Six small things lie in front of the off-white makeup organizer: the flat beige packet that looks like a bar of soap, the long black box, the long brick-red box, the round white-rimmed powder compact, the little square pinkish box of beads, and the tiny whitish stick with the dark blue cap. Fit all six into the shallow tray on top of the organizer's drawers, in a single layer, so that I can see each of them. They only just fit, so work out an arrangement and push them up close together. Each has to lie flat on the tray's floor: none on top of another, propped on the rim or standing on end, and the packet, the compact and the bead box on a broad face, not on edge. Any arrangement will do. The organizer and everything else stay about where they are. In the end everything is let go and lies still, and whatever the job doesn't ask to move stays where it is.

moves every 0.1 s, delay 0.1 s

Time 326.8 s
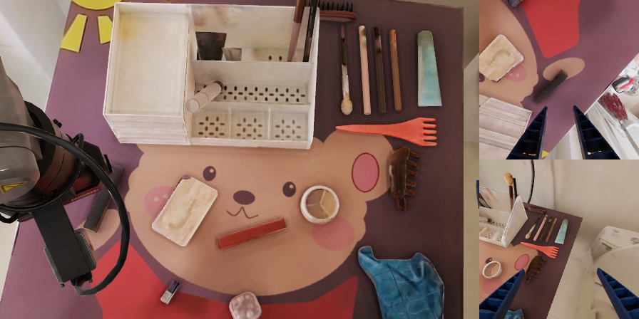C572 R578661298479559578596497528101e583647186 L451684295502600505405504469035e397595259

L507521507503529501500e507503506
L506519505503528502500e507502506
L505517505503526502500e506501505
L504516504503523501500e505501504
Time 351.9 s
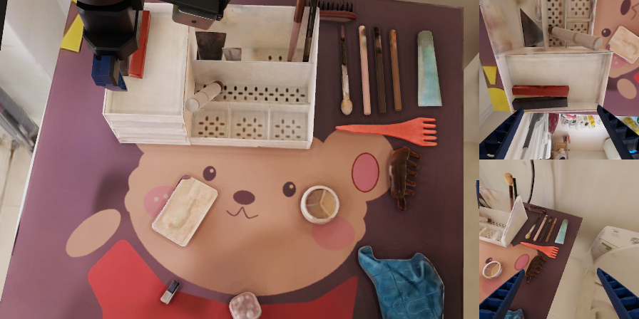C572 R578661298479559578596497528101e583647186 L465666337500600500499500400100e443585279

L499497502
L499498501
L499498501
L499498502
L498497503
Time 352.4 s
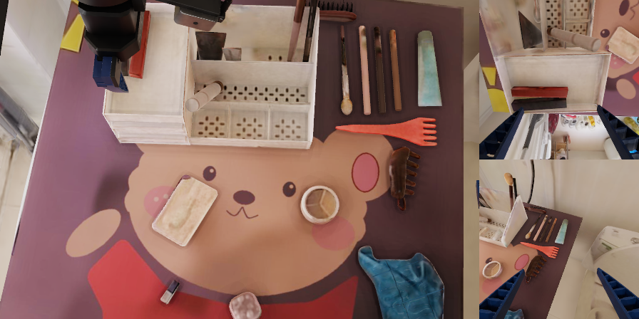C572 R578661298479559578596497528101e583647186 L465666337500600500498500400100e443585279

L498497502
L499498501
L499498501
L499498502
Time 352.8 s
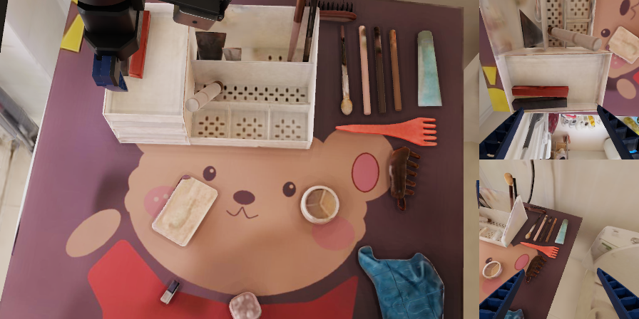C572 R578661298479559578596497528101e583647186 L465666336500600500498500400100e443585279

L498498502
L498498502
L499498502
L498497502
L499498502
L499498502
L499498502
L499498501
L499498501
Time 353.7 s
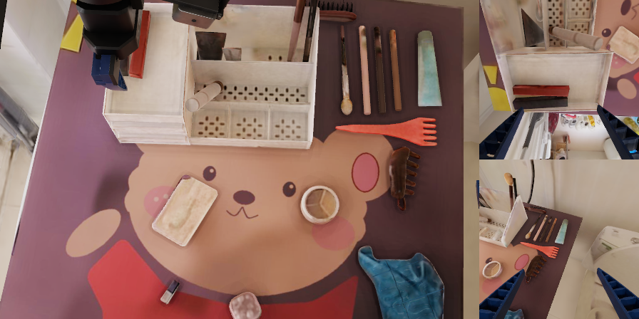C572 R578661298479559578596497528101e583647186 L465666337500600500499500400100e443585279

L499498501
L499498501
L499498501
L499498501
L499498501
L499498502
L498497502
L499498502
L499498502
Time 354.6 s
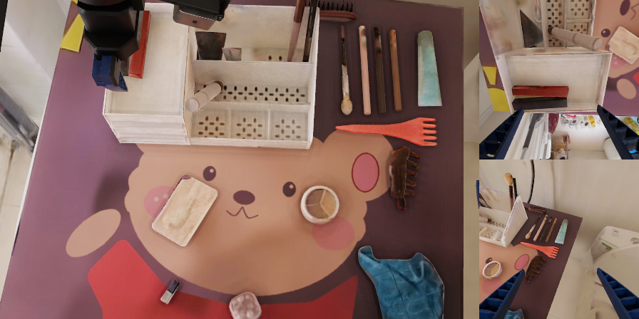C572 R578661298479559578596497528101e583647186 L465666337500600500499500400100e443585279

L499498501e499499500
L503500496500501500500e496498500
L506501491499501500500e493496499
L508502486499502500500e490495499
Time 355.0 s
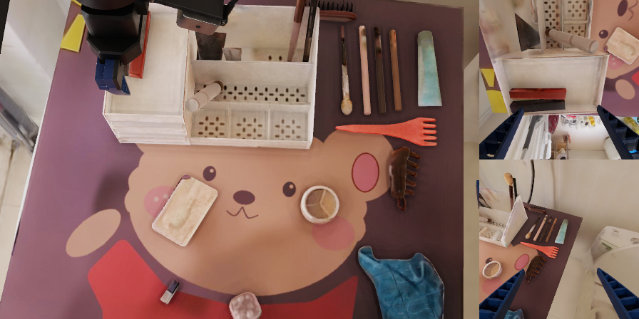C572 R578661298479559578596497528101e583647186 L467667334499600499497498400100e441584279

L510503481500502501500e486493499
L513502476500503501500e484492498
L515501471500504500500e483492497
L515500468500505499500e482491497
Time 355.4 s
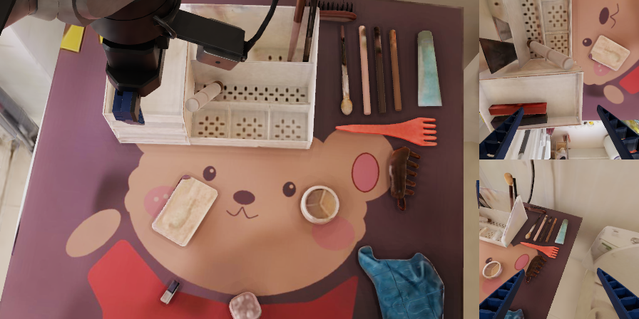C572 R578661298479559578596497528101e583647186 L473669324498600497493497400100e437582278

L513499465501505499500e482491496
L512498464501505499500e482491496
L512497464501505498500e483492496
L510496466501505497500e484492495
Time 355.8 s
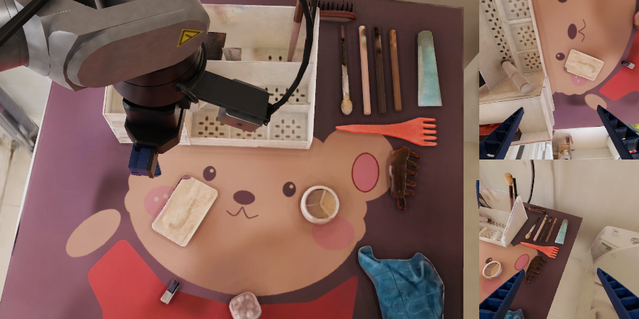C572 R578661298479559578596497528101e583647186 L479670308499600498485497401100e431579277

L507495468501505498500e485493495
L504495473502503498500e488494496
L503496480502502498500e490495496
L501496490e494497498
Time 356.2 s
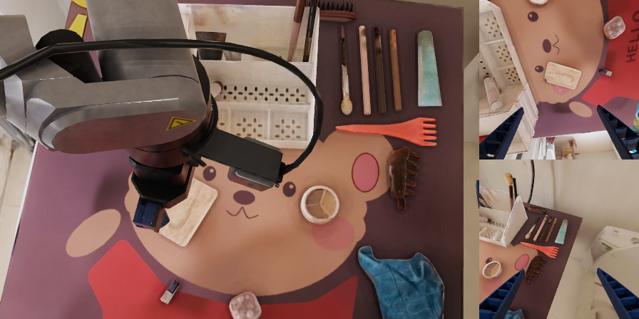C572 R578661298479559578596497528101e583647186 L482669296501600499480499402100e427577275

L501497498e497498499
L499497502
L499498503
L499498503
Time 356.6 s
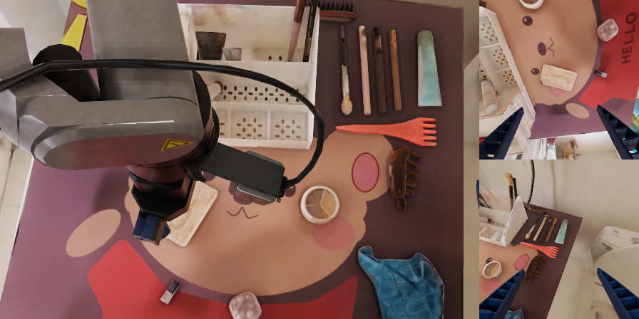C572 R578661298479559578596497528101e583647186 L482669295501600499479499402100e426577275

L499498502
L499498502
L499498503
L499498503
L499498503
L499498503
L499498503
L499498502
L499498502
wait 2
L499507502500503499500e499506501
L500527504500509499500e500521503
